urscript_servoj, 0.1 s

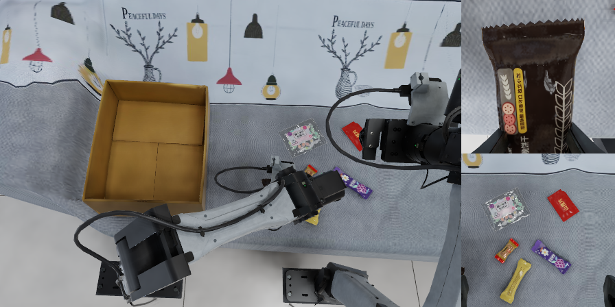R joints -13 76 99 -84 -6 -12, 275 -276 306, 49 0 -87, 0 -100 0, 98. L joints -65 111 89 -67 -9 -63, 180 -90 84, 15 5 -99, -2 -100 -6, 37. Camera 52 8 806, 34 1 -94, 4 -100 0
servoj([-0.2260, 1.3336, 1.7208, -1.4600, -0.1043, -0.2010]) # right
rq_move(0) # right
servoj([-1.1306, 1.9296, 1.5482, -1.1720, -0.1591, -1.1009]) # left
rq_move(158) # left

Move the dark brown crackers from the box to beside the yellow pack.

servoj([-1.1704, 1.9931, 1.5815, -1.1040, -0.1502, -1.1570]) # left
rq_move(170) # left
